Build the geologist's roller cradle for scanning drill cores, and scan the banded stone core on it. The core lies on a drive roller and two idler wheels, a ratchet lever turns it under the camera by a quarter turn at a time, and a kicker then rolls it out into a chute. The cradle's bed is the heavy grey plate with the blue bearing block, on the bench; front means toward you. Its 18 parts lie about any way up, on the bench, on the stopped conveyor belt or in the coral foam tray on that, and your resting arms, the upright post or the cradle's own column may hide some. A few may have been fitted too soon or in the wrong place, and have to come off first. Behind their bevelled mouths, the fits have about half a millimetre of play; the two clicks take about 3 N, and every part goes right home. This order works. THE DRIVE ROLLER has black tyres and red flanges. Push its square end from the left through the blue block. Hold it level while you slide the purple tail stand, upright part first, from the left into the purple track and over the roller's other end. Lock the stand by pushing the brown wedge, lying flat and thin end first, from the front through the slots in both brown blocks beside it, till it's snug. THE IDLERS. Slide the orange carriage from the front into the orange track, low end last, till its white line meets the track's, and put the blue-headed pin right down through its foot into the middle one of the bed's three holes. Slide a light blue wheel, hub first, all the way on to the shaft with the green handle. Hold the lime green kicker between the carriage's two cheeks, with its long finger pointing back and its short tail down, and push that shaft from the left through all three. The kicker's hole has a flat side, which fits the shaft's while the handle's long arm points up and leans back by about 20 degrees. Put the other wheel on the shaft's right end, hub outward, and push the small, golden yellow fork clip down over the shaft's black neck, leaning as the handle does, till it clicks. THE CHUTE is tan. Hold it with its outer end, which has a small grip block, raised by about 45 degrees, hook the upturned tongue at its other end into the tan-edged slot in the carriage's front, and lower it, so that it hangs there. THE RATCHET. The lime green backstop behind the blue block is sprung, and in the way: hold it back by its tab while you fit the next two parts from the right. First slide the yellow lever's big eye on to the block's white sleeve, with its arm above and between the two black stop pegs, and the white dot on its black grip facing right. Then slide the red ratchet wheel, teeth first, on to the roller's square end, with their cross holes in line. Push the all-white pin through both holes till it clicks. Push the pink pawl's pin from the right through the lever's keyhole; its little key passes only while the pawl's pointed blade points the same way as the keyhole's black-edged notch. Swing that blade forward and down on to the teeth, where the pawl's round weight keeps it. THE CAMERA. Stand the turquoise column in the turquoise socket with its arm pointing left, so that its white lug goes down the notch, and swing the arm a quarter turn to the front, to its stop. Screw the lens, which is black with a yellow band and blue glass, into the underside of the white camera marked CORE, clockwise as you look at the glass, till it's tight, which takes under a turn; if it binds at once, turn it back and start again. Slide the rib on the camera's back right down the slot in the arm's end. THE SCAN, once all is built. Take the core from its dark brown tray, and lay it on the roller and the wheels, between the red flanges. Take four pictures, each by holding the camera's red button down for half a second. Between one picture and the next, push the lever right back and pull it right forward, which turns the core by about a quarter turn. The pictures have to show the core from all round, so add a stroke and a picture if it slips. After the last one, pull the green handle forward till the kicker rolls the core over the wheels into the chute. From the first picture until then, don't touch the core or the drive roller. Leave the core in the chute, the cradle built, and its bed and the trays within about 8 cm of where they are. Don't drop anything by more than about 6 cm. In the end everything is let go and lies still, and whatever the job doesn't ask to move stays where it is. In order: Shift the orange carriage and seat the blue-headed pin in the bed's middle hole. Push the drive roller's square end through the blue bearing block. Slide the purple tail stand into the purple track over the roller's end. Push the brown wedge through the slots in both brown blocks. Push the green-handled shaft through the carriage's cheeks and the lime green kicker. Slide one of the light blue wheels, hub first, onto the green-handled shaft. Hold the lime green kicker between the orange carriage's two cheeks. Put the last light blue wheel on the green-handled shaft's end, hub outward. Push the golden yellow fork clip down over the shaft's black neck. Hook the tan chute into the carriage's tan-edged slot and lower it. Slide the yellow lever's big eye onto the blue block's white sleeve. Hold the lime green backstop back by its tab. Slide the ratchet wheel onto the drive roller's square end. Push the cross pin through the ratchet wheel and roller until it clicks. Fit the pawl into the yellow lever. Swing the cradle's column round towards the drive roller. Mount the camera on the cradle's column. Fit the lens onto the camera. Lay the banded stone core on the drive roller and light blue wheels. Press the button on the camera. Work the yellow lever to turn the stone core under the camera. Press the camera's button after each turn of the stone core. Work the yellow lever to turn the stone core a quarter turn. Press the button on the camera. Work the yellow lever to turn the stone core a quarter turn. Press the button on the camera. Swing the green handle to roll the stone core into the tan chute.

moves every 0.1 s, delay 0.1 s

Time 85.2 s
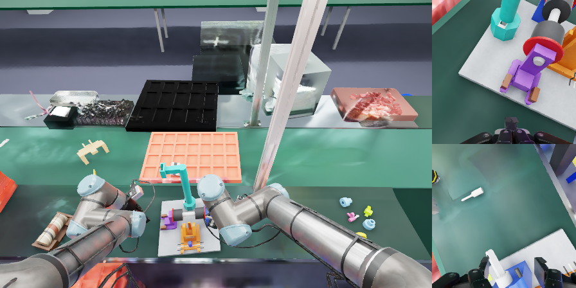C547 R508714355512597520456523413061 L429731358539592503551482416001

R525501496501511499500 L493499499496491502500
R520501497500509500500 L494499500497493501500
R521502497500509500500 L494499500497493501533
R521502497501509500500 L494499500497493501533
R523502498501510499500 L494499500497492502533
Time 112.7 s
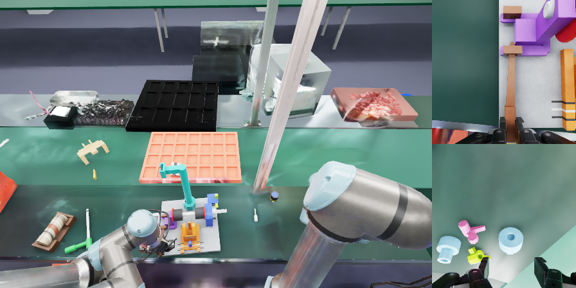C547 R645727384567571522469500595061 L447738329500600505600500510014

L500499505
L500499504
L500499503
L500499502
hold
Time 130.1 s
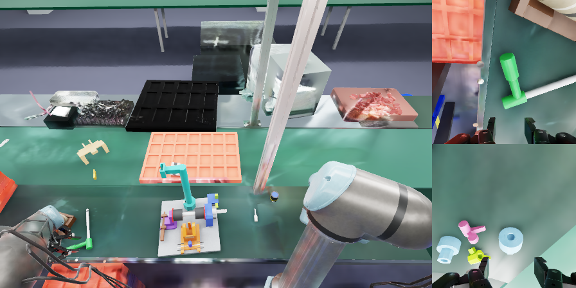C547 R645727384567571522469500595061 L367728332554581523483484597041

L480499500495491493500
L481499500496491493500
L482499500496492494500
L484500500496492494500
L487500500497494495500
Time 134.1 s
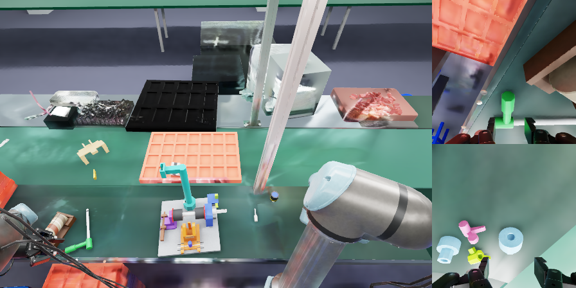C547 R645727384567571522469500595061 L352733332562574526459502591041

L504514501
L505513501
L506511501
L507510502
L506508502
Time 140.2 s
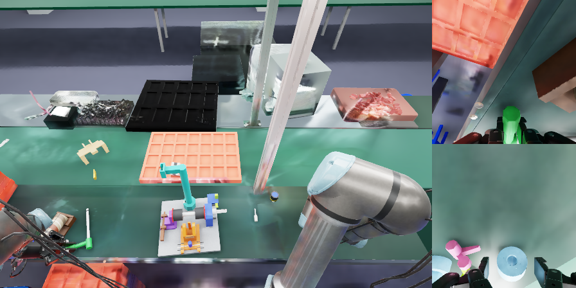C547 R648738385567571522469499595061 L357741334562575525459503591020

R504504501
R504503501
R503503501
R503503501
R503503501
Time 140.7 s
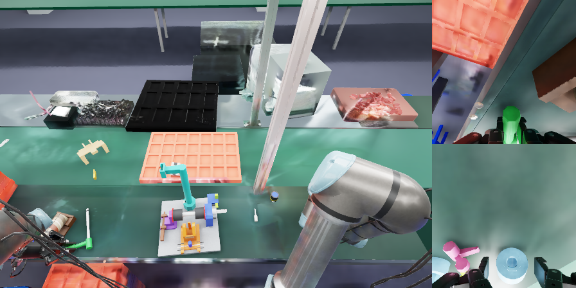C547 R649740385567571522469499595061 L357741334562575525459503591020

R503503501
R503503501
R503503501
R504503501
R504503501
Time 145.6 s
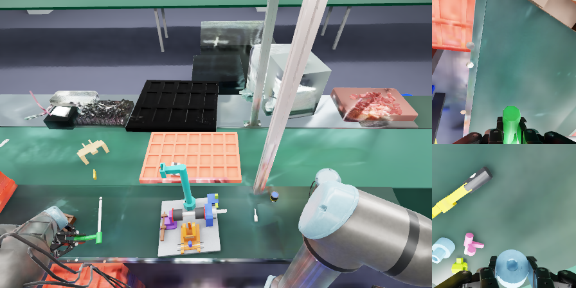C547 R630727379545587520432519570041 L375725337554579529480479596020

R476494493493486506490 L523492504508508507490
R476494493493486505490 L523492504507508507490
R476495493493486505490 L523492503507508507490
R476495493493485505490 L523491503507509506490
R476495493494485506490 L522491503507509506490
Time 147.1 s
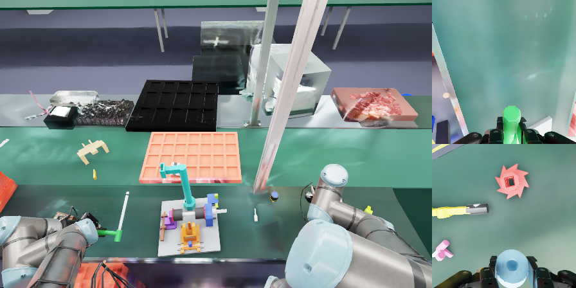C547 R611723372521596518406515530041 L394718341545583532511459591020

R477494493497485506490 L523492504506508507490
R477494493497485506490 L522492504506508507490
R477493494497485506490 L522492504506509507490
R477493494497485506490 L523492503506509507490
R478493493498484506490 L523492503506509507490
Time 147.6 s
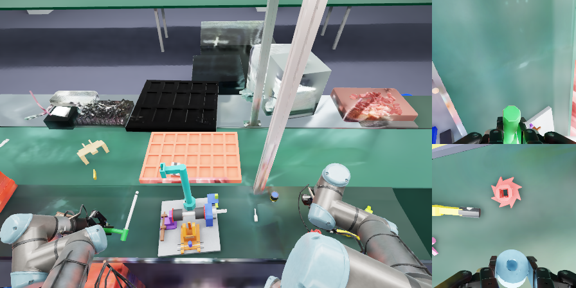C547 R604721370513598517402510514041 L401716342542584533522455587020

R478494493498484506490 L523492503506509507490
R478494493498484506490 L523492504506509507490
R477494493499485506490 L523491504506509507490
R477494493499485506490 L523491504506509507490
R477494494499485506490 L523491504506508507490
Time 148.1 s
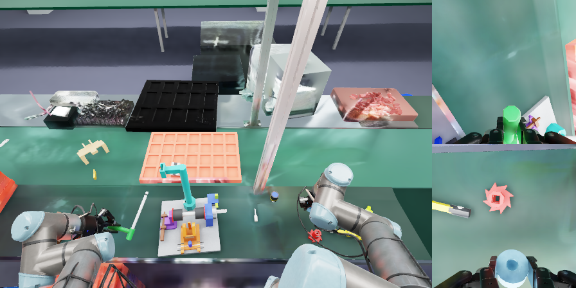C547 R597720367504599516400504498041 L408714343539586534533452581020

R477494493499484506490 L523492504506508507490
R478494493499484506490 L523492503506508507490
R478493493500484506490 L523492503506509507490
R478493493500485506490 L523492503506509507490
R478493494501485506490 L523492504506509507490
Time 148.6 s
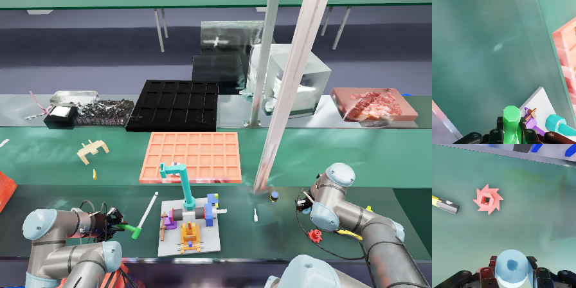C547 R590718365494599515402497480041 L416711344535586536545451575020

R478493494501485506490 L523492504506509507490
R477494494501484506490 L523492504505509507490
R478494493501484506490 L523492504505509507490
R477494493501484506490 L523492503505509507490
R477494493502485506490 L523492503505509507490
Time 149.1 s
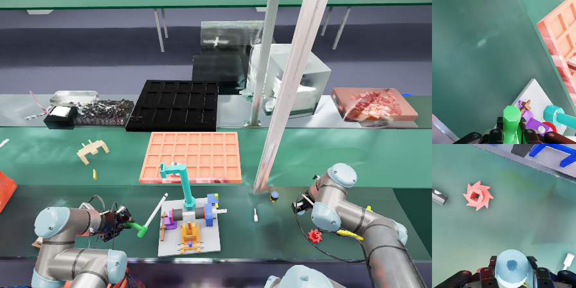C547 R583716363485598514407491464041 L422709346532587537555451567020

R477493493502485506490 L523492503505509508490
R478493493502485506490 L523492503505509508490
R478494493502485506490 L523492503505509508490
R478494493503485507490 L523492503505509507490
R477494494503485507490 L523492503505509507490
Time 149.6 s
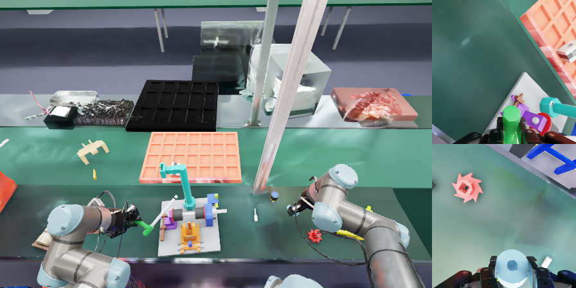C547 R577714360477596513415486450041 L429706347528588539566453559020

R477494494503485507490 L523492503505509507490
R477494493504485506490 L523492503505509507490
R477494493504485506490 L523491504504509507490
R477493493504485506490 L523491504504509508490
R477494492504485506490 L523491504504509508490
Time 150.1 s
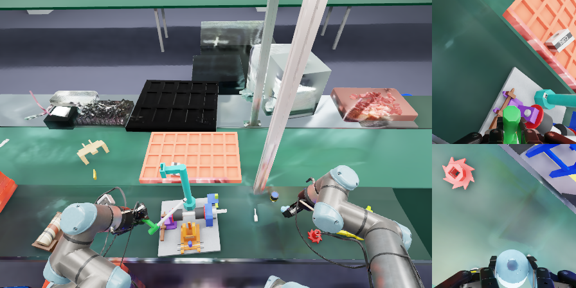C547 R570712358469594512424483437041 L436704348525588540574456551020

R477494492504485507490 L523491504504509508490
R477494492505485507490 L523491504505509508490
R476495493505485507490 L523490504505509507490
R477495493505485507490 L523490503504509507490
R477495493505486507490 L523490503504509507490
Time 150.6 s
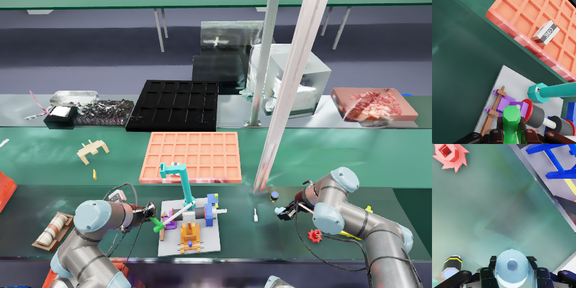C547 R564711356460591510437481425041 L443702350521589541582461542020

R477494492506486507490 L524491503504509507490
R477494492506486507490 L524491504504509508490
R477494492506486507490 L524491504504509508490
R477494492506486507490 L523491504504509508490
R477495492507486507490 L523491504504509508490
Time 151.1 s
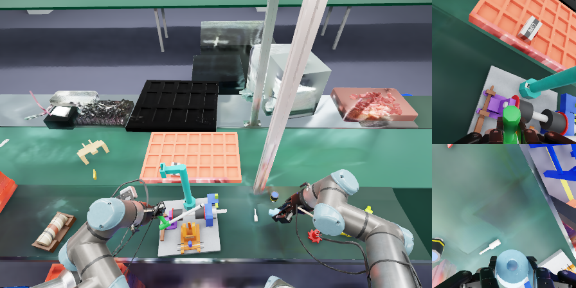C547 R558709354453588509448481416041 L449700351518589542588466533020

R476495492507486507490 L523491503503509508490
R476495493507486506490 L523491503503509508490
R476495493507486506490 L524491503503509508490
R476494493507487507490 L524492503503509508490
R476494492508487507490 L524492503503509508490
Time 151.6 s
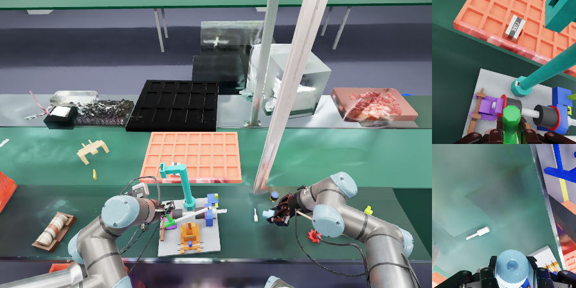C547 R550707352445583508464485408041 L457697352514589543594474523020

R477494492508487507490 L524492503503509508490
R477494492508487507490 L523492504503509508490
R477494492509487507490 L523491504503509508490
R476494492509487507490 L524491504503509508490
R476495492509488507490 L524491503503509508490
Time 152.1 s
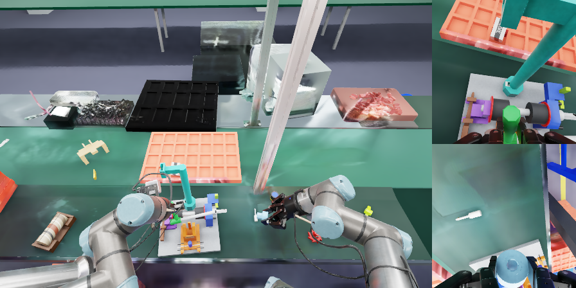C547 R544706350438578507476490403041 L463695353511589544597481514020

R477495493508489506490 L522492503503509507490
R477496494507490506490 L520493503502508507490
R479497495506492505490 L518493503502507506490
R480498496505493504490 L516494502502507506490
R482498496505494504490 L515494502502506505490
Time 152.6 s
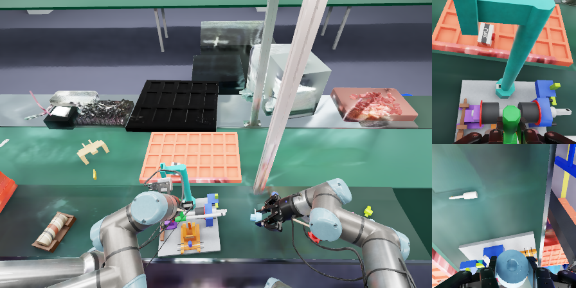C547 R538704348433574506487496401041 L469693354508589545599488506020

R483499496504495503490 L513495502501505505490
R485499497504495503490 L512495502501505504490
R488499497503496502490 L509496501501504503490
R489500498502497502490 L509497501501503503490
R490500499 L508497501501503503490
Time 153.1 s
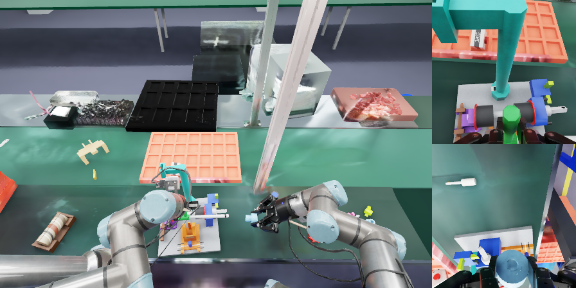C547 R534704347430572506491500400041 L472692355506589546600493501020

R490501499 L508497501501503503490
R491501500 L508497501501503503490
R491502500 L508497501501503502490
R492502500 L508497501501503502490
R492502500 L507497501500502502490
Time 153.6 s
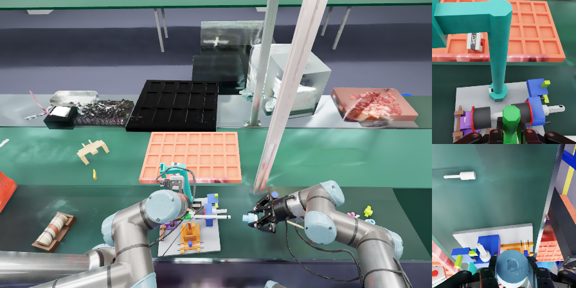C547 R531704347430571506492500400041 L474692355505588547600496497020

R493501499 L506497501500502502490
R494501499 L505497501
R494501499 L505497501500502502490
R494501499 L505498501
R495501499 L505498501
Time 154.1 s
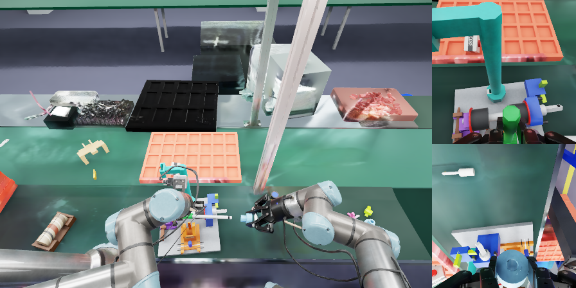C547 R530704347430571506492500400041 L476691355504589546600497496020

R495501500 L505498501501502501490
R495501500 L505498501
R495501500 L504498501501502501490
R495501499 L505497501
R495501499 L505497501501502501490
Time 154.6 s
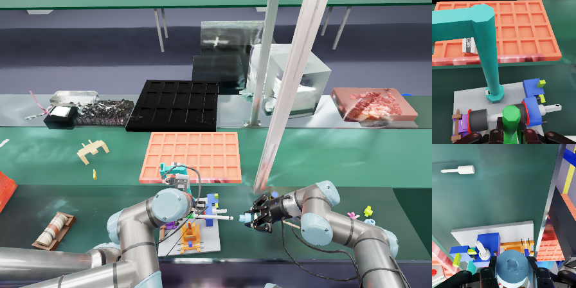C547 R529704347430571506492500400041 L477691356504588547600499494020

R495501499 L505497501
R495501499 L504498501
R496501499 L503498500
R497501499 L502499500
R498501499
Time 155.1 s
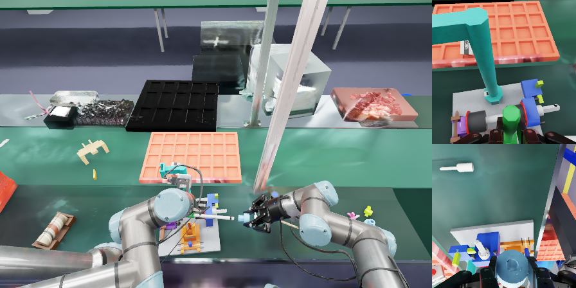C547 R527704347430571506492500400041 L478690356504588547600499493020

R498501499
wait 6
R499499500
R496499500500499502490
R496499500
R495499500
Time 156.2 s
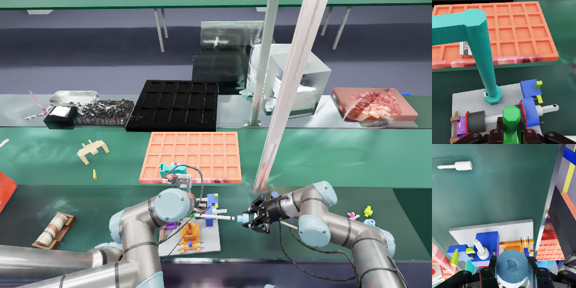C547 R526705347429570505493500400041 L478690356504588547600499493020

R495499500
R495499501
R496499501
R496500501
R496500501
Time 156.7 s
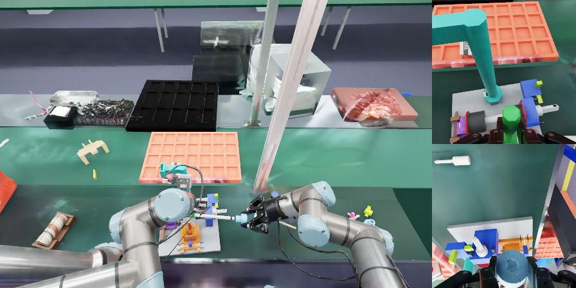C547 R525704347428570505493500400041 L478690356504588547600499493020

R496500501
R496500501
R496500500
R496500500
R496500500
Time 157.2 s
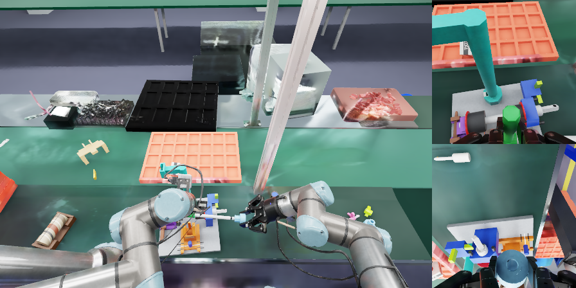C547 R524704347428570505493500400041 L478690356504588547600499493020

R496500500
R496500500
R496500501
R496500501
R496500500
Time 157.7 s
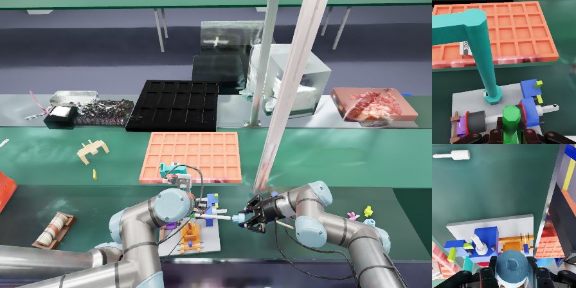C547 R523704347428570505493500400041 L478690356504588547600499493020

R496500500
R497500500
R498500500
hold
hold
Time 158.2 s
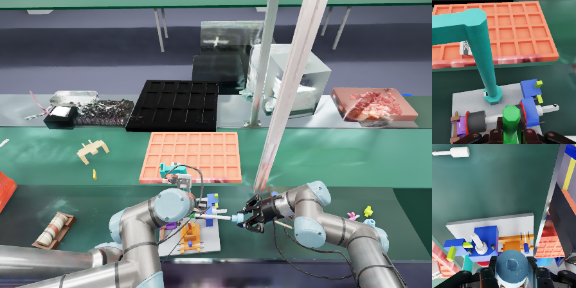C547 R522704347428570505493500400041 L478690356504588547600499493020

hold
R496500500
R493500501499500500490
R488500501
R485500502
R482500502
R481499503
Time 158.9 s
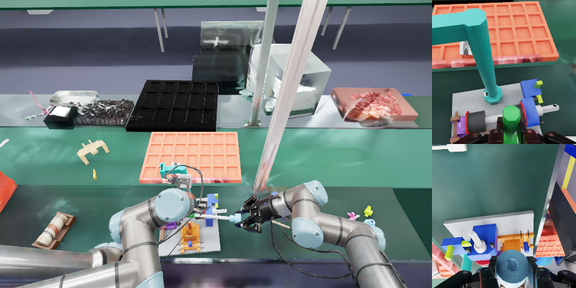C547 R519704347428570504493499400041 L478690356504588547600499493020

R480499503
R480500502
R480500502
R480500502
R480500502
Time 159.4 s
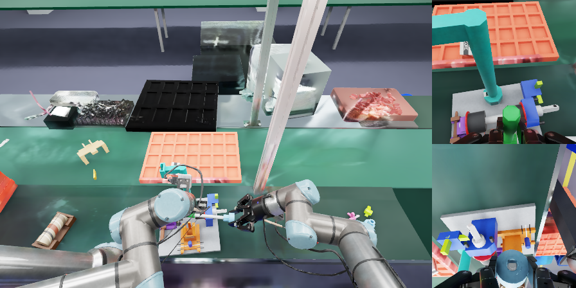C547 R513704348428570504493499400041 L478690356504588547600499493020

R480500502
R479500502
R479500502
R479499503
R480499503
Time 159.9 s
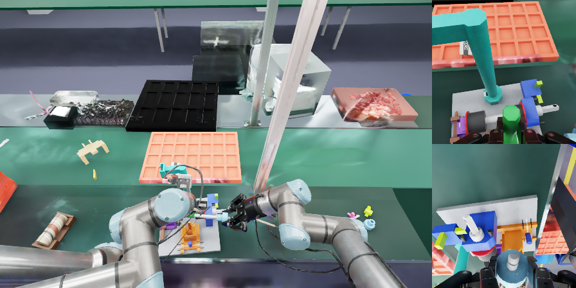C547 R506705348428570504493499400041 L478690356504588547600499493020

R480499503
R479498503
R480499503
R480499503
R480499504
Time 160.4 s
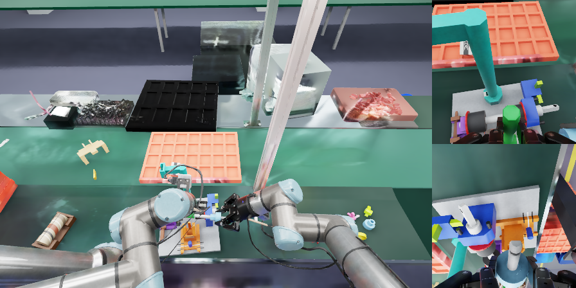C547 R500704348428570504493499400040 L478690356504588547600499493020

R481499504
R484499503
R486499503
R487499503
R488499502
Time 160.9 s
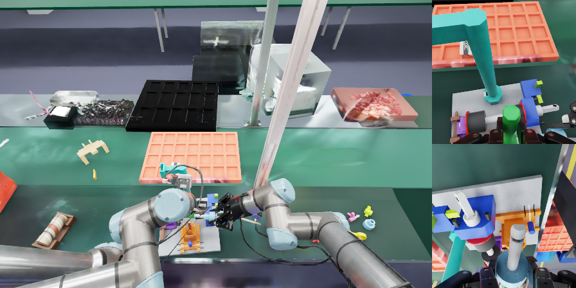C547 R495704349428570504493499400040 L478690356504588547600499493020

R491499502
R491499502
R492499502
R492499502
R492499502
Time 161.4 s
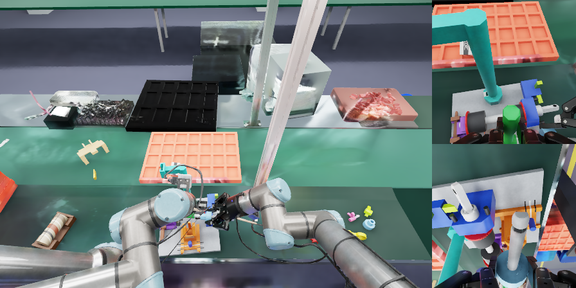C547 R492704349428570504493499400040 L478690356504588547600499493020

R492499502
R493499502
R494499502
R494499502
R495499502
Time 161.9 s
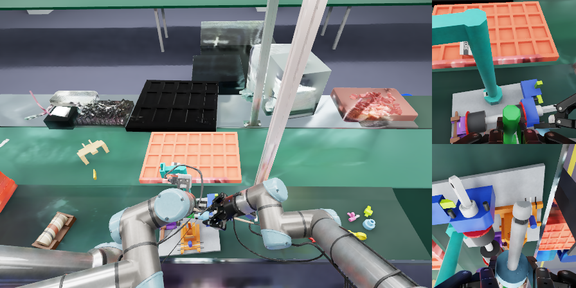C547 R490704349428570504493499400040 L478690356504588547600499493020

R495499502
R495499502
R496499502
R496499502
R497499502
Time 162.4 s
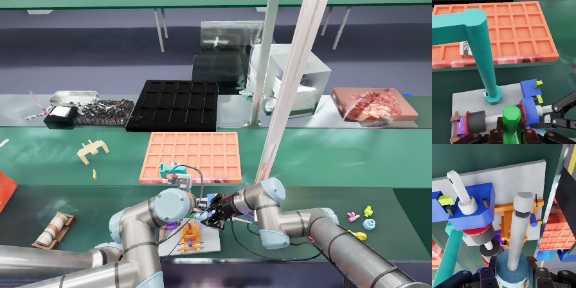C547 R488704349428570504493499400040 L478690356504588547600499493020

R497499502
R497499502
R497499502
R497499502
R497499502
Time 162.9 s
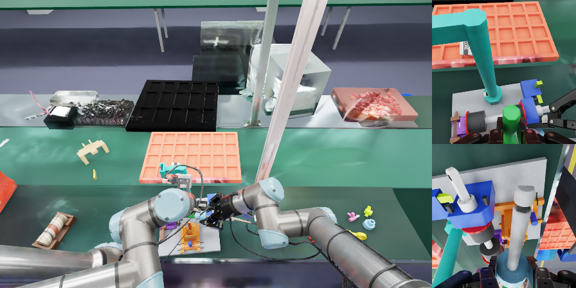C547 R487704349428570504493499400040 L478690356504588547600499493020

R497499502
R497499502
R498499501
R498499501
hold
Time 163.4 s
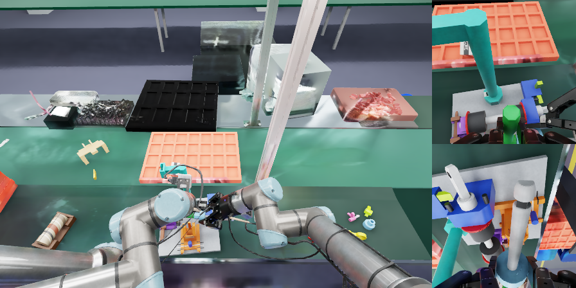C547 R486704349428570504493499400040 L478690356504588547600500493020

hold
hold
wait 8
R500499500500499501514
R500500500500499501512
R500500499500499501512
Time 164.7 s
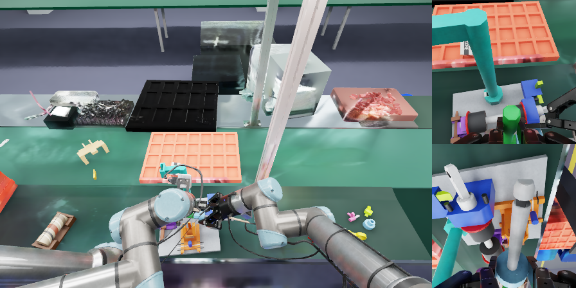C547 R486704349428570504493499400040 L478690356504588547600500493020

R500500500500500500512
R501501500500500500507
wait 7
R504495500 L496501500499501501490
R508491499 L493502500
R512487499 L489504500498501502490
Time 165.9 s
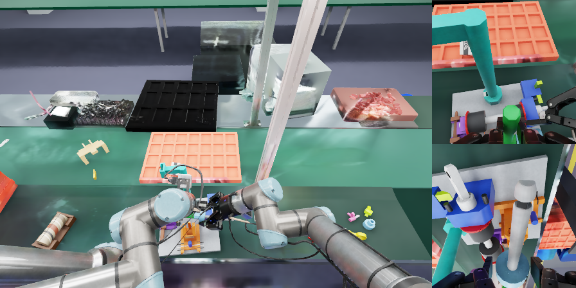C547 R487704349428569503494498400052 L478690356504588547600500492020

R515484499 L487505500497500502490
R512486500 L488505500
R515488500499501500500 L489504500
R517491501498502499500 L489504500498500501490
R520492502497503499500 L489504500
